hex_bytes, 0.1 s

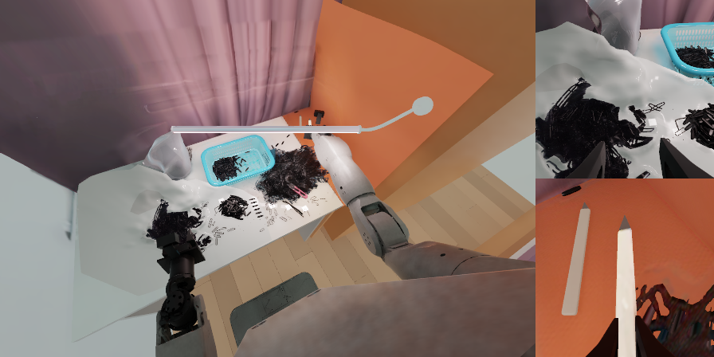R 233 717 724, 0 64 77, 99 10 -7, 12. L -252 582 151, -32 37 87, 94 0 34, 38. Base. Head -26 58. Camera 743, 1 85 52, 100 -1 0

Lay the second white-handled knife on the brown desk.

8917DA8BA812804837EAC8008008008008008008E2800800800800800
